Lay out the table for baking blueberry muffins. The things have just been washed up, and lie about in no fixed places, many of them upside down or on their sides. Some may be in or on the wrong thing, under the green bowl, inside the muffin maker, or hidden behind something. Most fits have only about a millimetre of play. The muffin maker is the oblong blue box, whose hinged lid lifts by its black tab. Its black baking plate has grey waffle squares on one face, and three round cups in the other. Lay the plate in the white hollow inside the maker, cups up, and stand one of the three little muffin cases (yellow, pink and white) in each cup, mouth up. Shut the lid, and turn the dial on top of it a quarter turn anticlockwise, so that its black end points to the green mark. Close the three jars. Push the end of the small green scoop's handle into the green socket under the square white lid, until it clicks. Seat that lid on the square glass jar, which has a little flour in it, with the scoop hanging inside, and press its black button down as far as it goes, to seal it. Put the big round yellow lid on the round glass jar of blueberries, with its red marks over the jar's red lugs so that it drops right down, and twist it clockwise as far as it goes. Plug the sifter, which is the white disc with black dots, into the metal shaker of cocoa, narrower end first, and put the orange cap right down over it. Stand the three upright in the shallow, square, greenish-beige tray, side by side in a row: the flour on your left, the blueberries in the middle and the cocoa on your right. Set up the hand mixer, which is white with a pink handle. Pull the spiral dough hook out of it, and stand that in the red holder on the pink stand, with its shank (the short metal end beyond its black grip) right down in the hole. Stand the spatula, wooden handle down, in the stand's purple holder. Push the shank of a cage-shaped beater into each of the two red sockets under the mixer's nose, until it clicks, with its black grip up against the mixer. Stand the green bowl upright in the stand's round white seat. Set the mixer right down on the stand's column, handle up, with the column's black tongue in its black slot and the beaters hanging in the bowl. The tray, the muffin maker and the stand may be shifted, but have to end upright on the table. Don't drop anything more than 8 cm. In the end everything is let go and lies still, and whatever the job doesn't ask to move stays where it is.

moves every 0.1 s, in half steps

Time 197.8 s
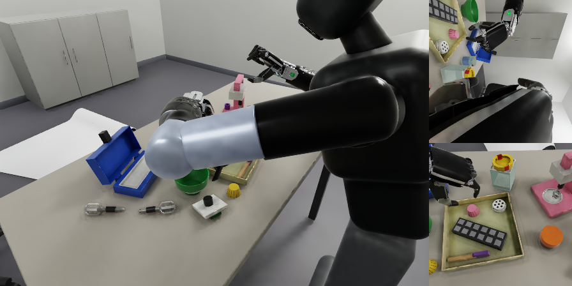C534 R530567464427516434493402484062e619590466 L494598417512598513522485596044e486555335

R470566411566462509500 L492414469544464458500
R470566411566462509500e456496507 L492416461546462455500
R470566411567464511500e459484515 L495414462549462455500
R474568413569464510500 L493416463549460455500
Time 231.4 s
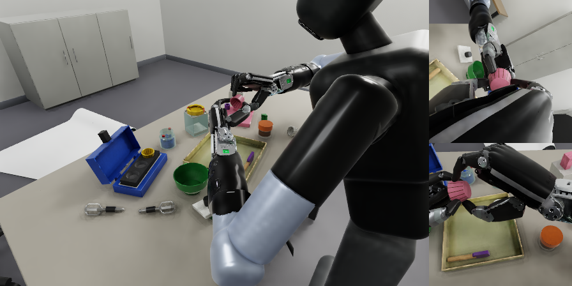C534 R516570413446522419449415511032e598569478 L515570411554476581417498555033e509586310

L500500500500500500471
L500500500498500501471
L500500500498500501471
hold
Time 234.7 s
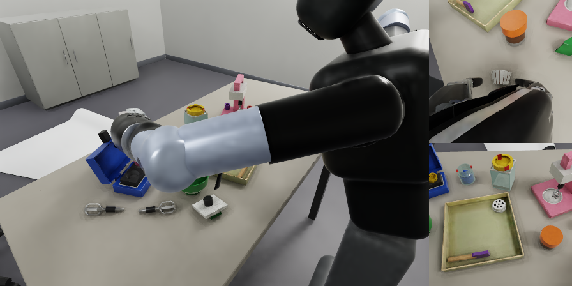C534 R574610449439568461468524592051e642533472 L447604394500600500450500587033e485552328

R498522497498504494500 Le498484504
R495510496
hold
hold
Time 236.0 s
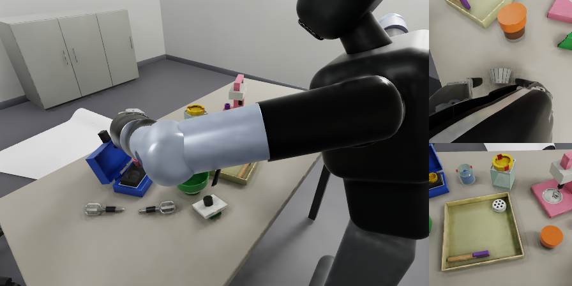C534 R573612449439569461469525592051e642536473 L447604394500600500450500587033e485550329

L501508502
L501508502
L501508502
L500508500
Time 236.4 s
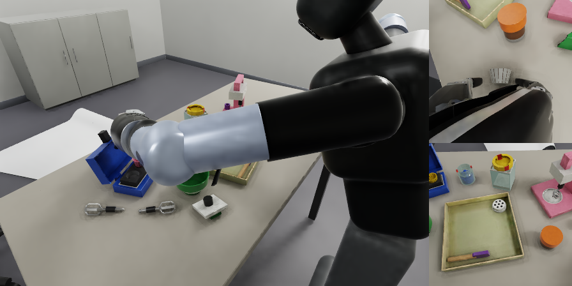C534 R573612449439569461469525592051e642536473 L447605395500600500450500587033e485550329

L502510499e497494507
L502510499e497492507
hold
L499502498
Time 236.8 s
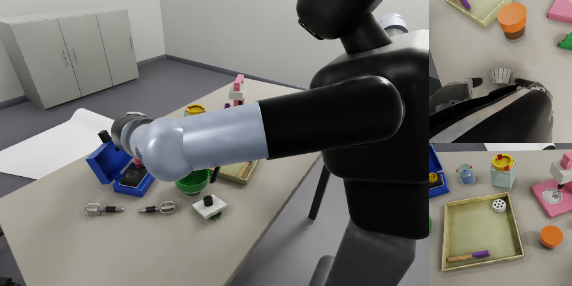C534 R573612449439569461469525592051e642536473 L447606395500600500450500587033e485550330

L500504500
hold
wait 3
L500502500497500500523
L500500500497500500523
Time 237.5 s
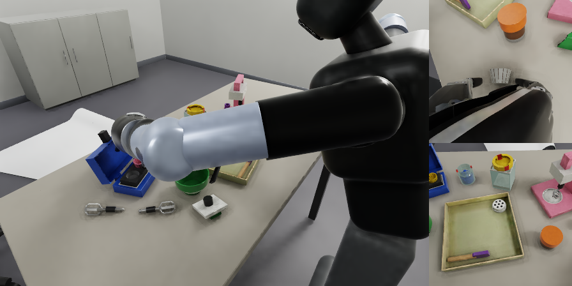C534 R573612449439569461469525592051e642536473 L447607395500600499450501587038e485550330

L500498500500500500518
L500500500500500500505
hold
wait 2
R496502498
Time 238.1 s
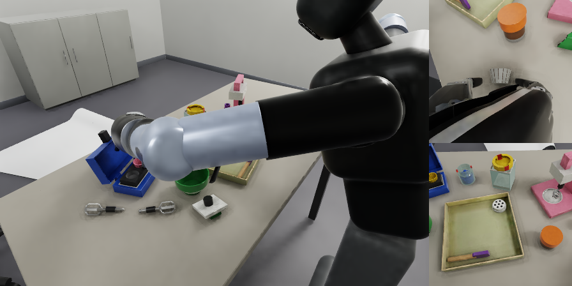C534 R573612449439569461469525592051e642537473 L447607395500600499450501587045e485550330

R493506497
R487512492
R483516490
R486514491
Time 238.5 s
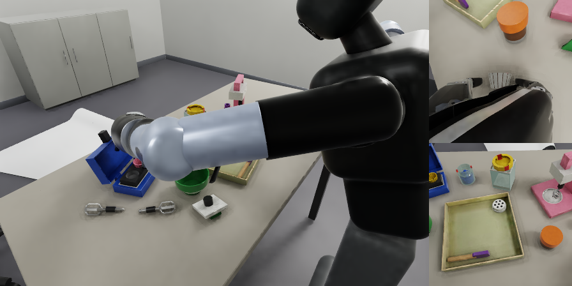C534 R571614447439569461469525592051e641542474 L447607395500600499450501587045e485550330

R488510494
R495504496498500501460
R499500498498500501460
R500500500498500501470
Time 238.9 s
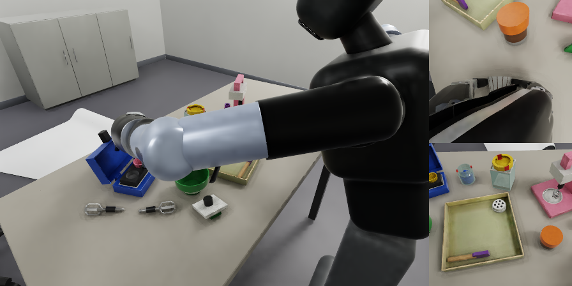C534 R569615447439569461469525592034e641544475 L447607395500600499450501587045e485550330

R501500502500500500470
R503500500500500500470
hold
hold
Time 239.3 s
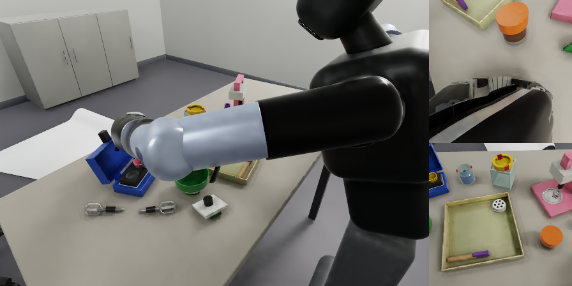C534 R570615447439569461469525592034e641544474 L447607395500600499450501587045e485550330

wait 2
R500492497 L500492500
R499482498 L500484500
R493454497498496504490 L501462502
R487432495496492508490 L501446502
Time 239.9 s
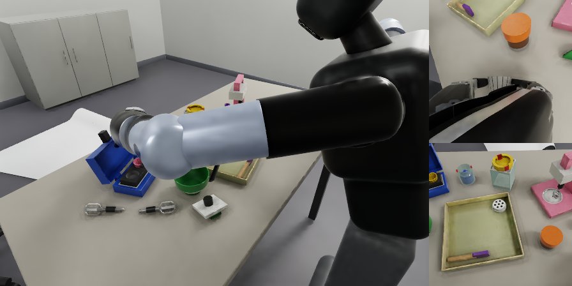C534 R569609446439567458467526591034e641538473 L447602395501600499450502587046e485547329

R470406489493484515490 L521436509509508499500
R458388483489476523490 L543436516516514498500
R452382481488472528490 L575434522523522498518
R449382480488470528490 L596434527529528496518
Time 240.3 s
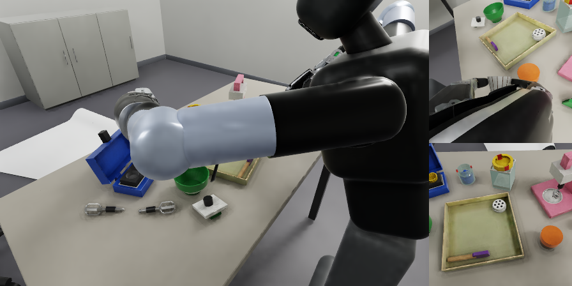C534 R561586442438552441447527580034e642530471 L459589399503599512462490592057e485542322

R430406471487470529490 L606438527531530495510
R415432465487472529490 L606438527532530497500
R395464453482470530490 L607436529532532497500
R380484446483468532490 L609436528531532495500
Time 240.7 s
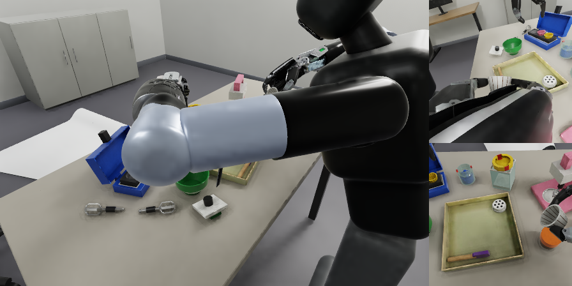C534 R542575434445533423425521563034e632549477 L482575405511594533482469593061e486539317

R376492441482468530490 L607440529531530495500
R376496441483470527490 L604442529531530495500
R380498443484472526490 L584462528525524497500
R384498445484472526490 L566482527518518497500
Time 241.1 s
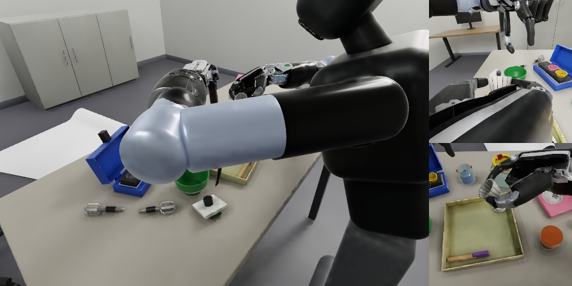C534 R516574422459513410410510542034e604571478 L501566411522585548498451587061e486540317

R418498461488480518490 L537500520509508499500
R447500474493488510490 L515508514
R473500490496494505490 L505506506
R490500497
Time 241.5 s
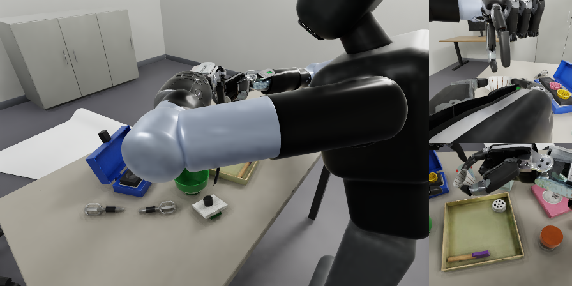C534 R507574417466505406406506534034e592575474 L505567413524584549500449586061e485542320

R497498500
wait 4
L500504503
L501506504
L505512506
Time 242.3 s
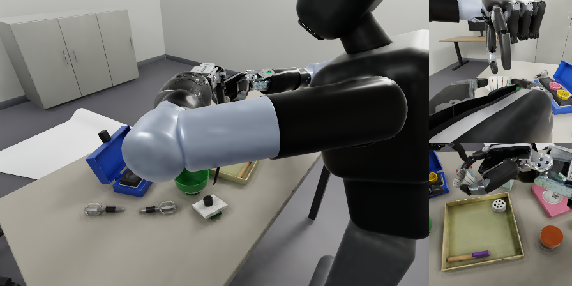C534 R507574417466505406406506534034e592575474 L505568414523584550500449586061e485542321

L505518511
L507522513
L507522513
L506516508
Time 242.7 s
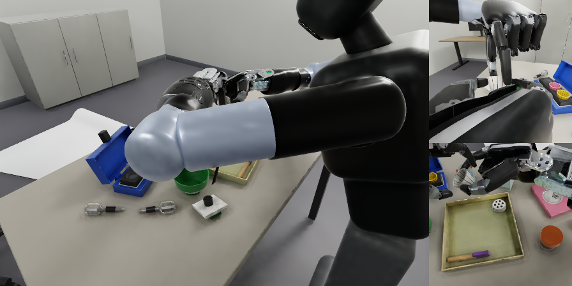C534 R507574417466505406406506534034e592575474 L506572417523584550500449586061e485544323

L504512505
L501506502498500501460
L501504502498500501460
L503502500500500500462
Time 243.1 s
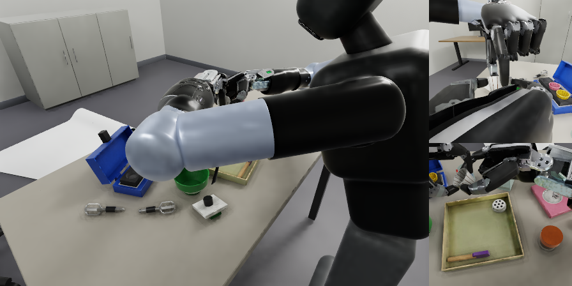C534 R506574417466505406406506534034e592575474 L506573417522584549500449586033e485545324

L503500500500500500472
L503500500500500500472
L503500500499502498472
hold
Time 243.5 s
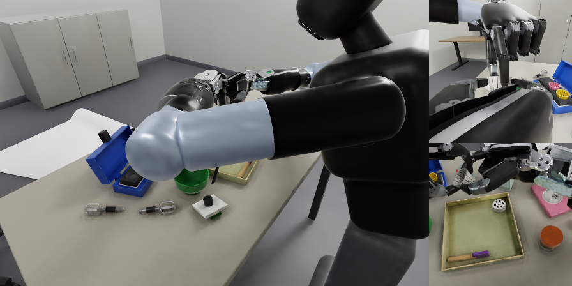C534 R506574418466506406406506535034e592575474 L506573417522584549500449586033e485545324

hold
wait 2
R502500499500500500523
R502500499500500500523
R502500499500500500519
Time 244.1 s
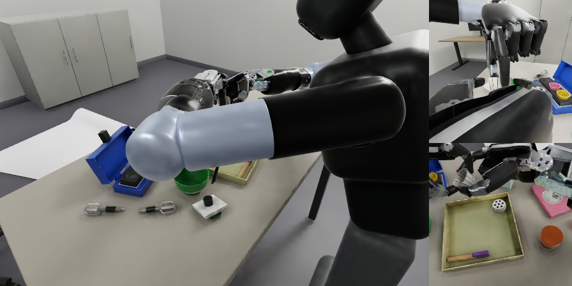C534 R507574417466506406406506534045e592575474 L506573417523584549501449586033e485545324

R501502502500500500506
hold
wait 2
R503500508
R507500517
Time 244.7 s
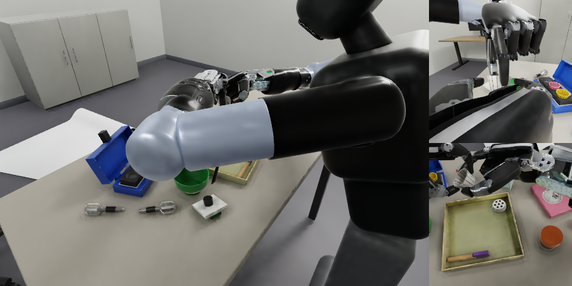C534 R507574418466506406406506534047e593574474 L507573417523584549501450586033e485545324

R512498533 L484506492498496501490
R515498548503500500500 L471512484494492502490
R509510547522494499512 L439528467484482502490
R502524540538490498512 L416540455477476502490
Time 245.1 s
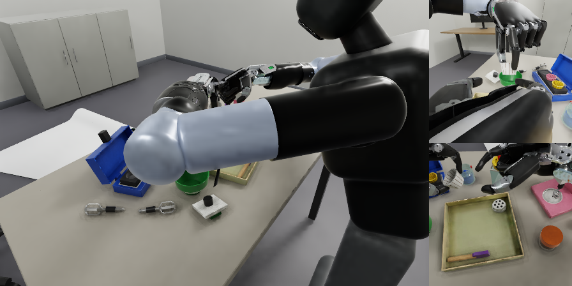C534 R510576427469516406405503531053e596570477 L498577413518588544494456590032e485543321

R493540527558484498507 L401544445474472504490
R488554521573478499500 L400546444474472504490
R483554517578474498500 L398546443474472504490
R482554513579474497500 L398546443472472503490
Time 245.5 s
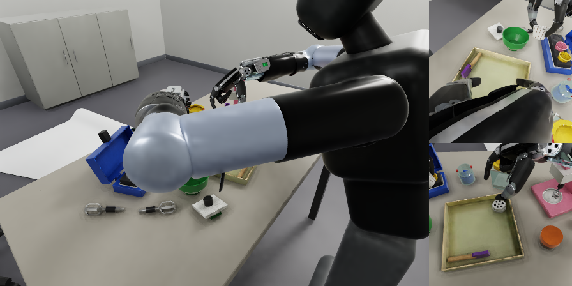C534 R507587431485563424401492513055e589560477 L477586401508595529477474594032e487541316

R482556513579474497500 L398546443472472503490
R482556513579474497500 L400546444474472504490
R482556513579474497500 L400548444474472504490
R484556512578474498500 L400548444474474504490
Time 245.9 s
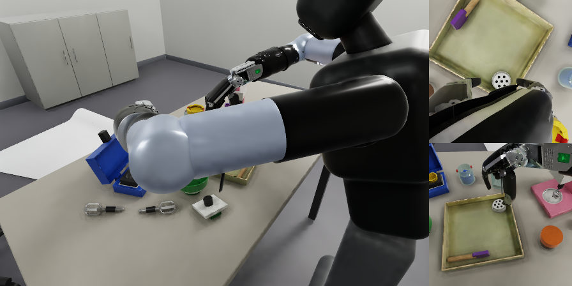C534 R504600435497596471401493488055e577551473 L456595390502599510458491590032e486542317

R487554509562480497500 L418546455478478504490
R489552505548484498500 L435544465482482503490
R492540503526492499500 L463534480491490501490
R497524500509498499500 L484522492
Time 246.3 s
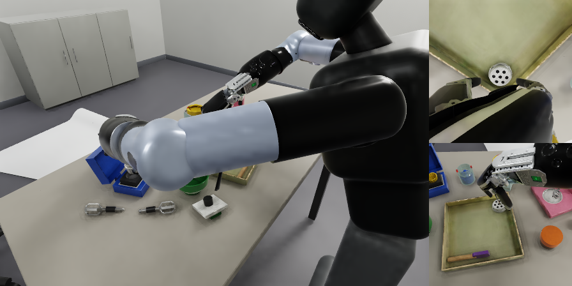C534 R502609435500600499402500478055e570549468 L445602384500600501449499586032e486545321

R498512501 L495514496
R498504501 L499508496
L500504497
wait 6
L498502501497500500490
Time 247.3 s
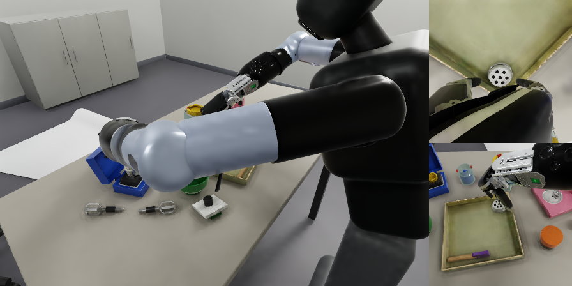C534 R502610436500600500402500478055e569550468 L444604383500600500449500586032e485546321

hold
L498502501
L498506501
L498508501497500500490
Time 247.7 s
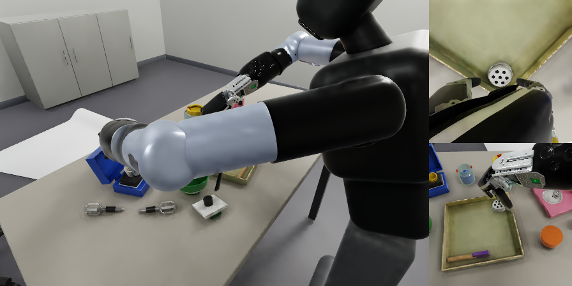C534 R502610436500600500402500478055e569550468 L444605384500600500449500586032e485546322

L498506501
L498506501
L500506500
L500506500
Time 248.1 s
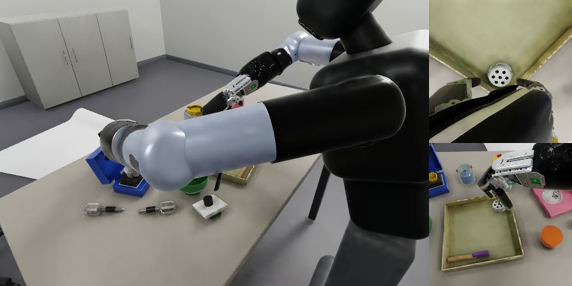C534 R502610436500600500402500478055e569550468 L444606384500600499449501586032e485547323

L500506500
L500506500
L500504500
hold
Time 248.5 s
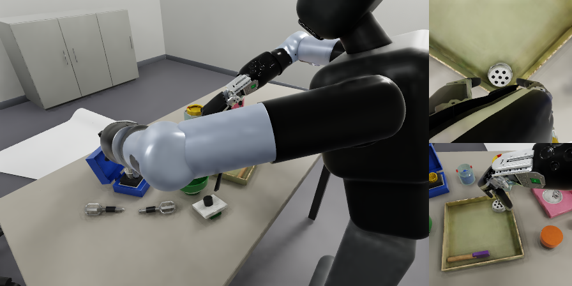C534 R502610436500600500402500478055e569550468 L444606384500600499449501586032e485547323

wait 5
L500500500500500500523
L500500500500500500523
L500500500500500500515
L500500500500500500506
